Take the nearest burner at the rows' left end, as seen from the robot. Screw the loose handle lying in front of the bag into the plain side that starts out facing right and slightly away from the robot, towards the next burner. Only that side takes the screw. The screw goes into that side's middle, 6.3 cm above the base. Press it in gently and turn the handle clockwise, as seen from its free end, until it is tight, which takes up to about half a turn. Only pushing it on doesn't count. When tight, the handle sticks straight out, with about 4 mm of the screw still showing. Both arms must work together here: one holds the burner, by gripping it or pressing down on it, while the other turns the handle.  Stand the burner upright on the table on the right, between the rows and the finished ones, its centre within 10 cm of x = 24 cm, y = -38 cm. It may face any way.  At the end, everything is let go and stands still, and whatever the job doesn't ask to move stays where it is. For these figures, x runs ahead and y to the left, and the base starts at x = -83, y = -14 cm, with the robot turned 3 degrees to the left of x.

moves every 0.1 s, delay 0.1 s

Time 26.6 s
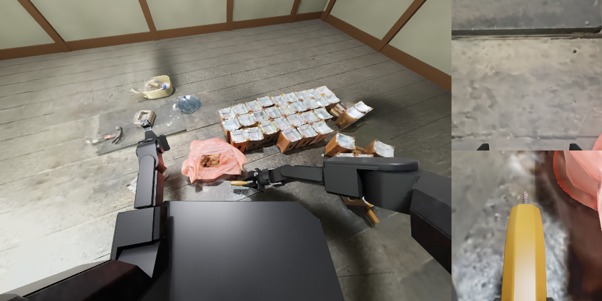C560 R521667298420561502502500600022e600575280 L420634336470570565592504539040e440609228

R503457510502507503490 L484502487495488495500
R505457513501510502490 L481502486495486494500
R504464513501508503490 L485500491497489495500
R505466515502509503490 L485500491497490496500
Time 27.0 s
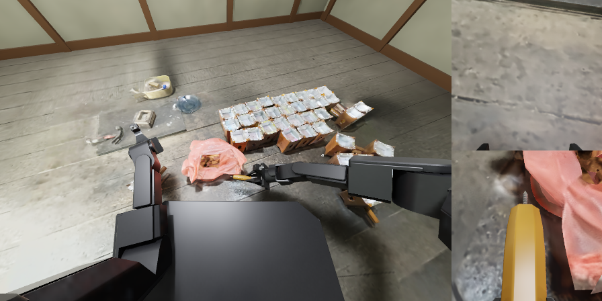C560 R524654301421560510513501599022e611568276 L413636329465577553584501554040e441610228

R505469518501512502490 L484501490496489496500
R507469515501511502490 L485501491496489496500
R504481508501506501490 L492501496498494497500
R501484507501504502490 L495503496498495497500e496500503
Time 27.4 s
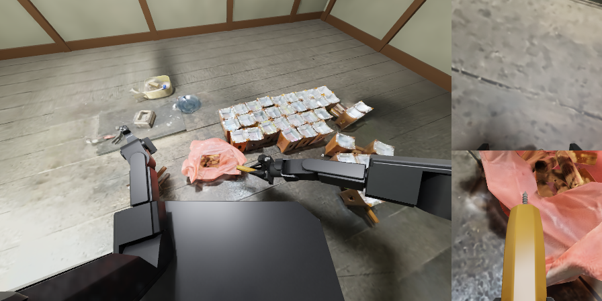C560 R527644306423559522528500596022e617564273 L407635325462581544576501565040e442609230

R501485508500505501490 L494505494497494497500e496500503
R504485509501506501490 L493504496497496498500
R504486507501505501490 L493502498498497498500
R503489505500504501490 L491501498498496499500
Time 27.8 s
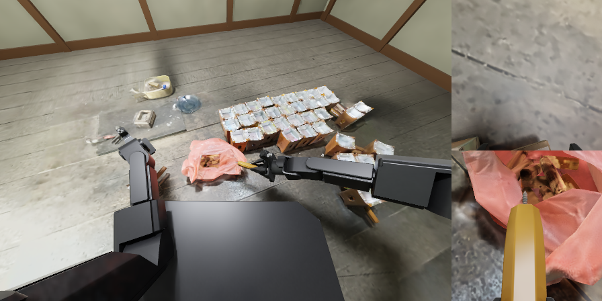C560 R528639309424559528534500594022e620562272 L406637323463584539572500569040e442609231

R502490504500503501490 L489501497498496500500
R503491504500503501490 L489502497498496500500
R503491505500504501490 L489502496498496500500
R503492505500504501490 L489501497498497500500
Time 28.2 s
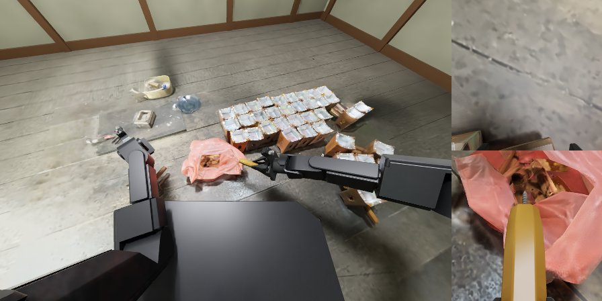C560 R529637310425559530538500592022e621561271 L405637322463586536569499572040e442609232

R501494502 L491500498
R501497501 L491499499
R501498501 L492499500
R501498502 L492500500
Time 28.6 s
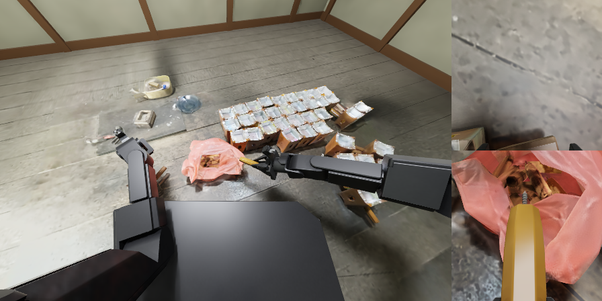C560 R529635310426559532540501592022e622560270 L404637322464587534568500573040e442609232

R501498502 L492500500
R501498502 L494500499
L497500500
hold
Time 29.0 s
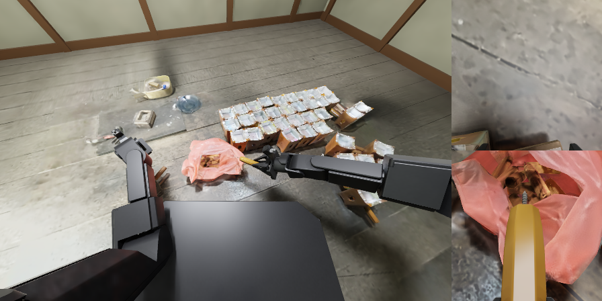C560 R529635311426559532540501592022e622560270 L403637321463586534568500574040e441609232

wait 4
B502496494
B503492489
B505487483
B506483482
L502501500 B506480479
L502501500 B506480479
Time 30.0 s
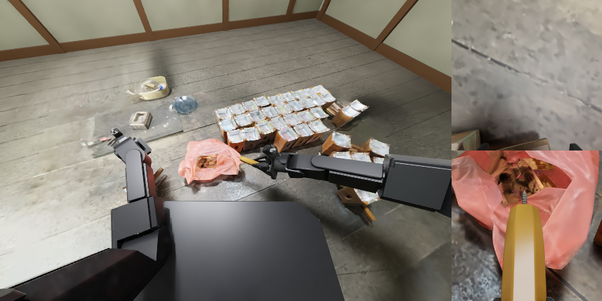C560 R529635311426558532540501591022e622560270 L402637321462586534567501574040e441609232

L502501500 B506479479
L502501500 B506480479
L502501500 B506480479
L502501500 B506480480
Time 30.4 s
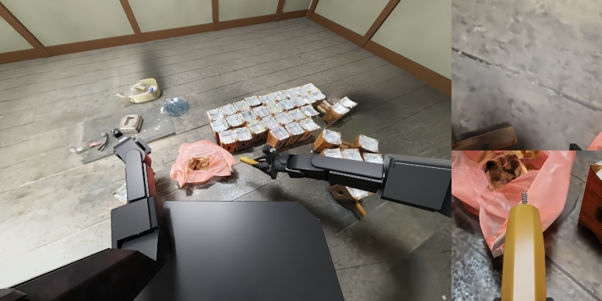C560 R529635311426558532540501591022e622560270 L402637321462586534567501574040e440609232

B506480480
B506480480
B506480480
B506480479
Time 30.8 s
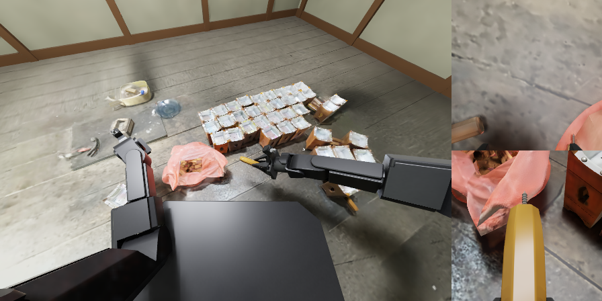C560 R529635311426558532540501591022e622560270 L402637321462586533567501574040e441609232

B506480479
B506480479
B506480479
B506480479
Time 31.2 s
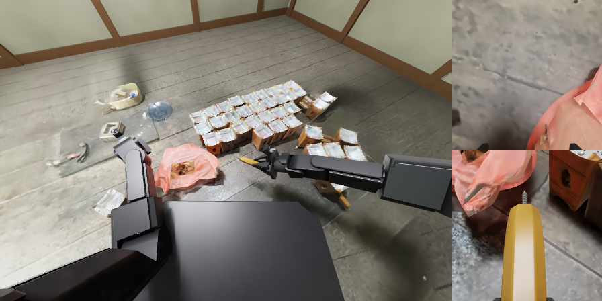C560 R529635311426558532540501591022e622560270 L402637321462586533567501574040e440609232

B506480480
B506480480
B506480480
B506480479
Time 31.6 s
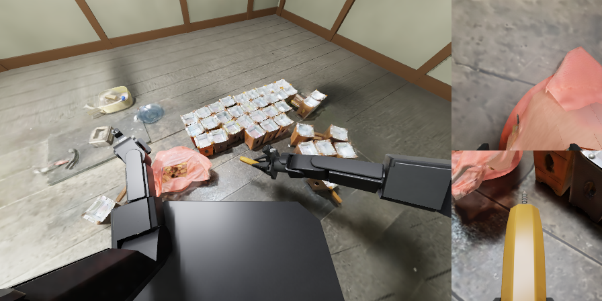C560 R529635311426558532540501591022e622560270 L402637321462586533567501574040e441609232

B506480479
B506480479
B506480479
B506480480
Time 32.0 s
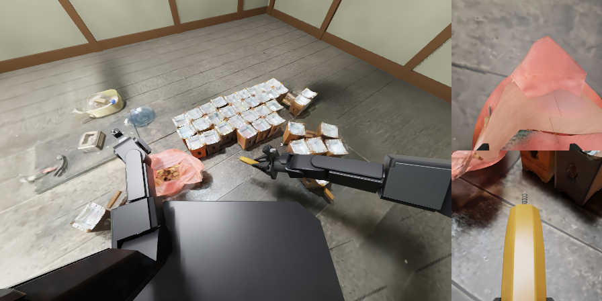C560 R529635311426558532540501591022e622560270 L402637321462586533567501574040e440609232

B506480480
B506480480
B506480479
B506480479
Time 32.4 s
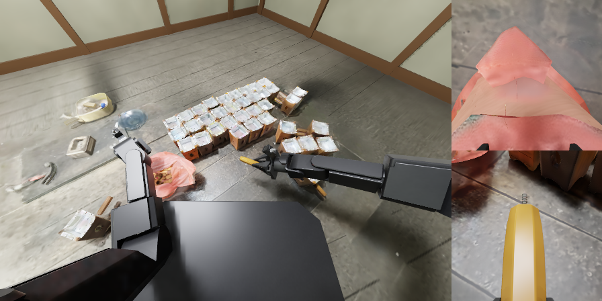C560 R529635311426558532540501591022e622560270 L402637321462586533567501574040e441609232

B507480479
B507480479
B507480480
B506480480
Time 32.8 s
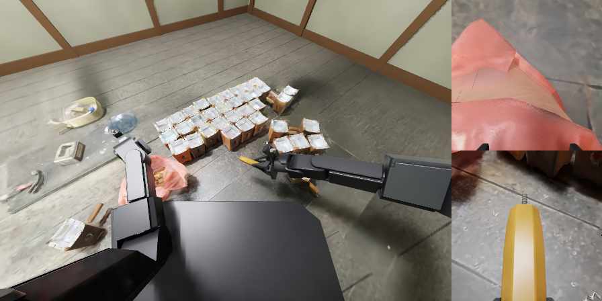C560 R529635311426558532540501591022e622560270 L402637321462586533567501574040e440609232

B506480480
B506480479
B506480479
B505480479
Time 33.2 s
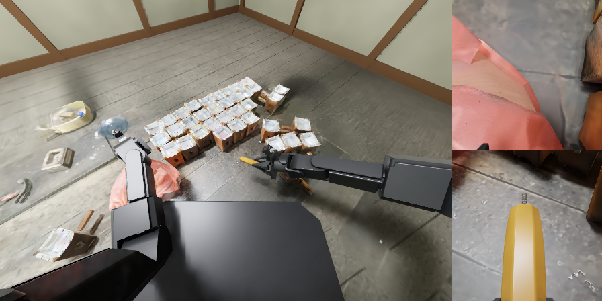C560 R529635311426558532540501591022e622560270 L402637321462586533567501574040e440609232

B505480479
B505479480
B505479480
B505479480
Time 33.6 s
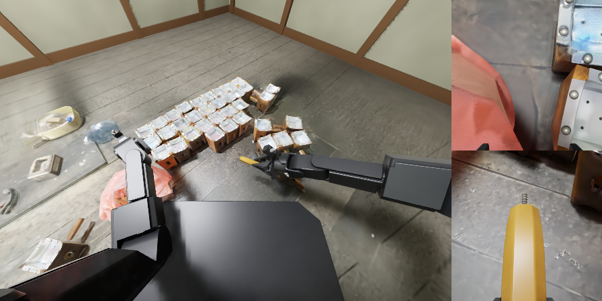C560 R529635311426558532540501591022e622560270 L402637321462586533567501574040e440609232

B504484485
B502489491
B501494495
hold
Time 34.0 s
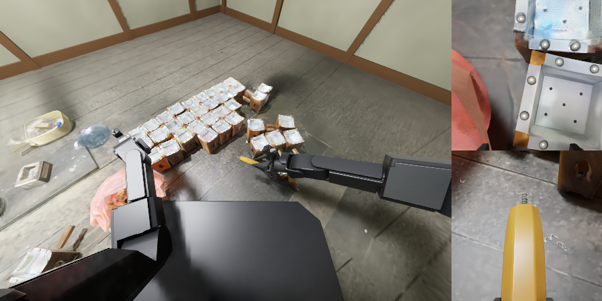C560 R529635311426558532540501591022e622560270 L402637321462586533567501574040e440609232

hold
hold
hold
L496513501501504499500
L494523502502508498500
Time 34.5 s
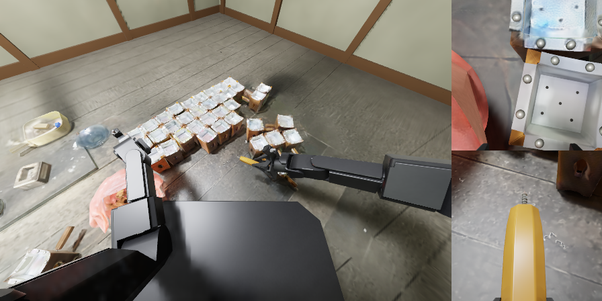C560 R529635311426558532540501591022e622560270 L402637322463586535568500573040e440609232

L490529496500508497500
L487521491498503499500
L488516493499502500500
L493514499501504499500
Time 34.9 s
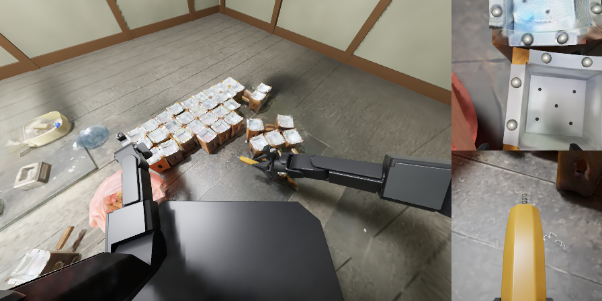C560 R529635311426558532540501591022e622560270 L401644323469586540575496566040e437609230

L491516495499504498500
L490515493
L491512495500502500500
L494512497
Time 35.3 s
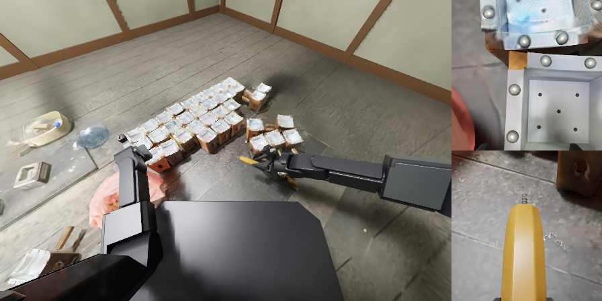C560 R529635311426558532540501591022e622560270 L400648324472586543579494562040e435608228

L492512495499502499500
L492511496
L491509495499501500500
L494507495
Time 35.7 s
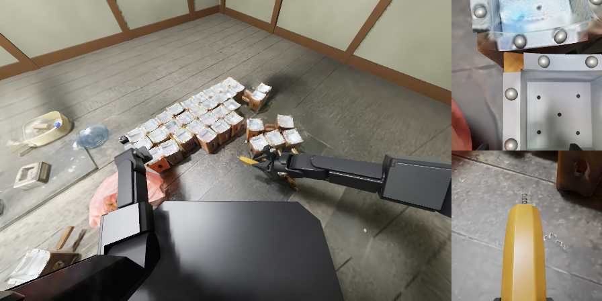C560 R529635311426558532540501591022e622560270 L400651324475586544581494559040e434608228

L495505495
L495503496
L495503496
L496503497
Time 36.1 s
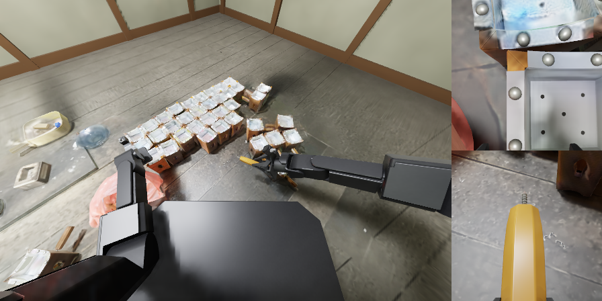C560 R529635311426558532540501591022e622560270 L399652323475586544581494558040e433608228

L498502498
hold
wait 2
L495510505
L492517509
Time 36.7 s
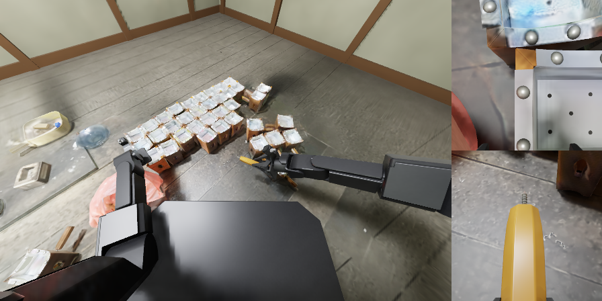C560 R529635311426558532540501591022e622560270 L398653323475586544581494559040e432608227

L493519507
L496513511
L497511511
L497511509
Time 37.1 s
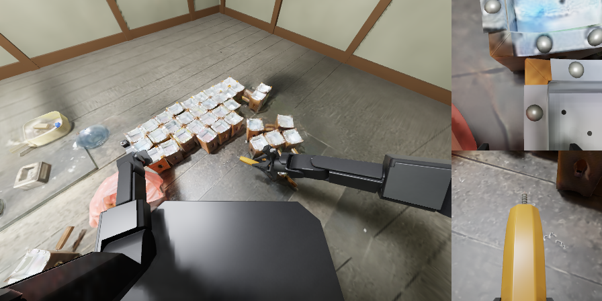C560 R529635311426558532540501591022e622560270 L396660324475587543581494559040e431607230

L498508508
L499504507
L499503507
L499503507
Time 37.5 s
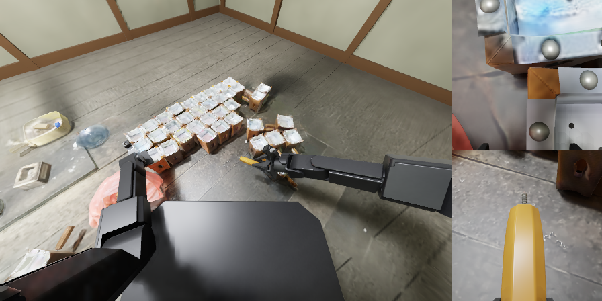C560 R529635311426558532540501591022e622560270 L395663325475587543581495559040e430607232

L499505508
L499505507
L499503507
L500501505
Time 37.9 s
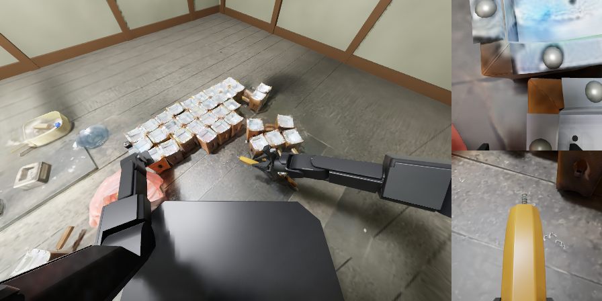C560 R529635311426558532540501591022e622560270 L394665326475587543581495559040e430606234

L501500504
L502500504
L502499504
L502499503
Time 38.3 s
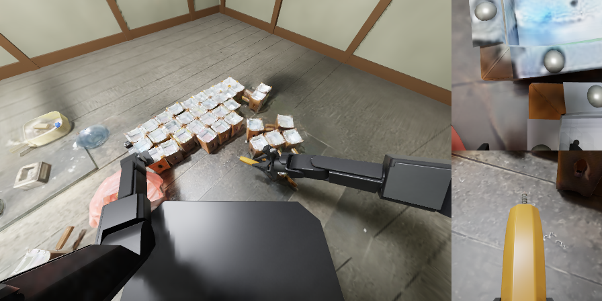C560 R529635311426558532540501591022e622560270 L394666327475587543581495559040e430606234

L501499503
L501499503
L501500502
hold
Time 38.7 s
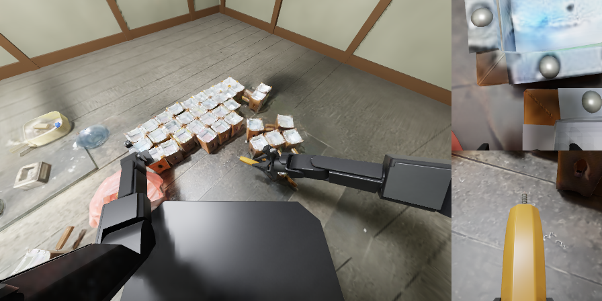C560 R529635311426558532540501591022e622560270 L394665327475587543581494559040e430606235

hold
L501501499
L501501499
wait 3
L501501500500500500460
L501501500500500500460
L501501500500500500474
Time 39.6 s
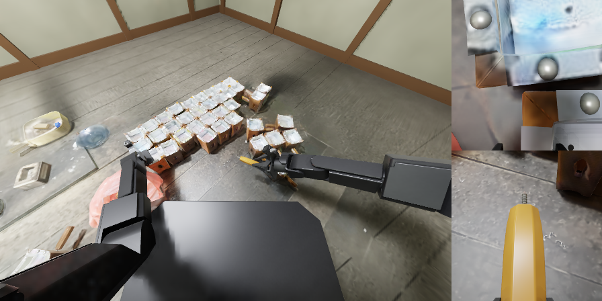C560 R529635311426558532540501591022e622560270 L394665328475587543581494559018e430606235

L500501500500500500490
L500501500500500500490
L500501500500500500490
R501499500506500496490 L500486500
R503496502511500492490 L500472500
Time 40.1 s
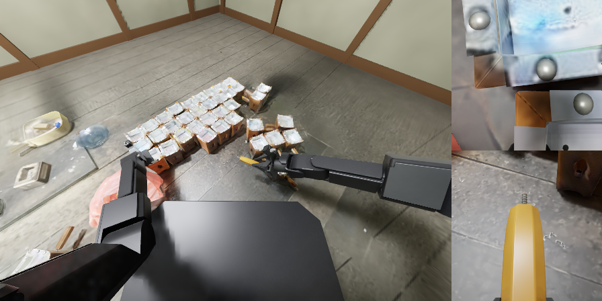C560 R530635312427559534541498591022e622560270 L394665327475587543581494559011e430606235

R500494496510499493490 L498457504503500502490
R500495494508499494490 L497453506504501502490
R501498493507500494490 L498455506504501502490
R501499493506500494490 L497456504503500503490
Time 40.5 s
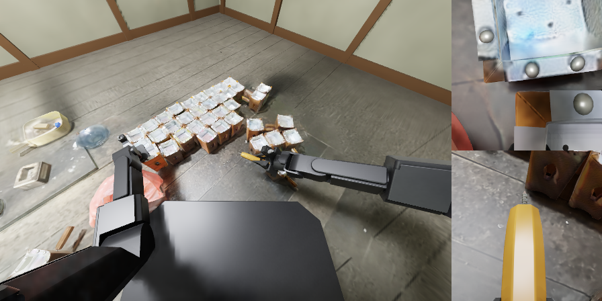C560 R531632314433560544541480589022e623560269 L395652328477588543581492559011e429606233

R501499493506499494490 L495455502502500503490
R501498495507499494490 L495453503503501503490
R501500495504500496490 L492465504503500504490
R501500494504499496490 L492464504503500504490
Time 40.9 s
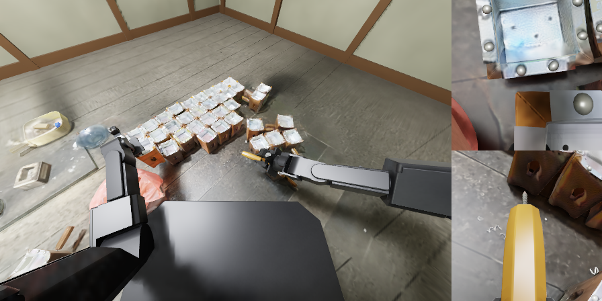C560 R531630315439560551540468586022e623560269 L396639327478588542580492559011e429606233

R502500495506499494490 L496462502
R502499495507500494490 L495452504503501503490
R500500494504500496490 L494462507504501504490
R500500493505499495490 L505465511504504504490
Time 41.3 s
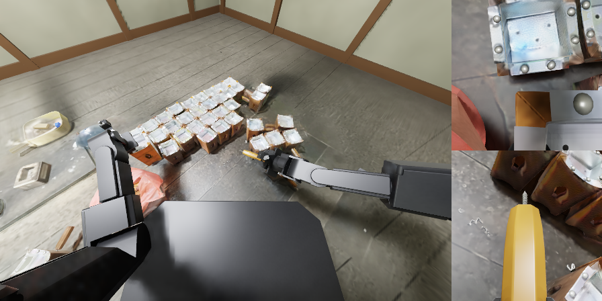C560 R532629315444560557538457582022e623561269 L395628326478588542580492559011e427606233

R501498496509499493490 L518469510502508501490
R499499494506500495490 L515471510503507502490
R498501493504500496490 L519478513504508502490
R498499495506499495490 L529487513502512500490e492497504
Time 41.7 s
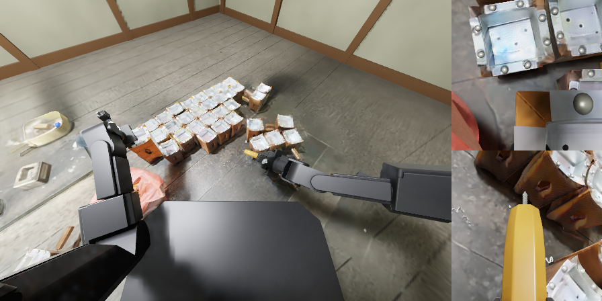C560 R534628316450558564534445576022e622561268 L401621328481588544585492553011e426605235

R498498496507499494490 L537490514502514499490e492497505
R497498495507499494490 L535490513502514501490
R495499494507499495490 L534491511502513500490
R494499495507499495490 L536492512502514499490
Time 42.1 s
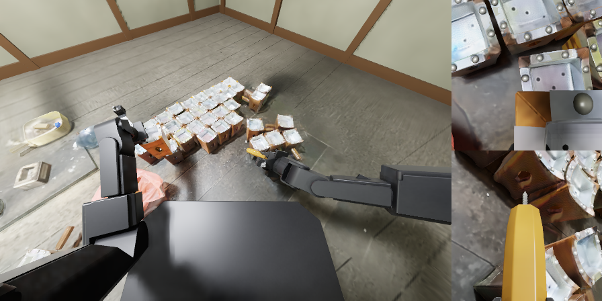C560 R536626317456555571529433569022e622562268 L414619332490588546592490538011e425605236

R493501494503499497490 L525492510502509499490
R493500495504499498490 L526492511502509499490e494497509
R495498496506499496490 L534493512502512499490e494496510
R494499495506499495490 L541493513502515500490
